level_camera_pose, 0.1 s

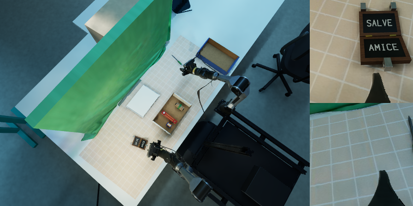R 236 1113 533, -55 67 50, 74 10 67, 36. L -30 1140 -98, -59 77 22, 35 1 94, 44. Camera 1218, 0 98 21, 100 0 0
R559778383445567550574510567036 L493785226441577522535501594044

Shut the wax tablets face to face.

R558777391443560556573506568035 L492785226441577522535501594044
